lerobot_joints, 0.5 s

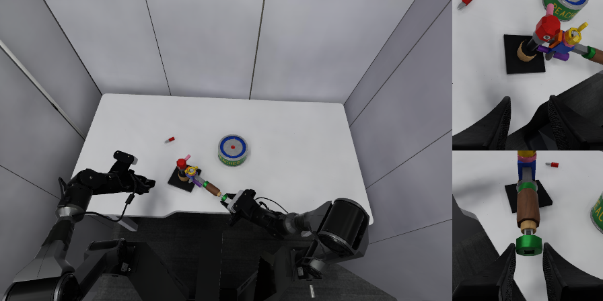R joints 56 93 -13 2 -44 -1, 188 -37 92, 50 70 -51, 81 -58 0, 25. L joints 9 58 -33 -38 54 48, 215 230 177, 37 -44 -82, -40 -87 29, 36. Camera -89 -22 936, 50 -1 -87, 2 -100 2
{"right_j1.pos": 56.3, "right_j2.pos": 92.8, "right_j3.pos": -13.4, "right_j4.pos": 2.1, "right_j5.pos": -44.2, "right_j6.pos": -0.9, "right_grip.pos": 25, "left_j1.pos": 9.1, "left_j2.pos": 57.7, "left_j3.pos": -33.2, "left_j4.pos": -38.1, "left_j5.pos": 54.1, "left_j6.pos": 47.7, "left_grip.pos": 36}

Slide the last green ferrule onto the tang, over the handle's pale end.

{"right_j1.pos": 56.3, "right_j2.pos": 93.5, "right_j3.pos": -13.8, "right_j4.pos": 2.2, "right_j5.pos": -44.2, "right_j6.pos": -1.0, "right_grip.pos": 0, "left_j1.pos": 9.1, "left_j2.pos": 57.7, "left_j3.pos": -33.2, "left_j4.pos": -38.1, "left_j5.pos": 54.1, "left_j6.pos": 47.7, "left_grip.pos": 35}
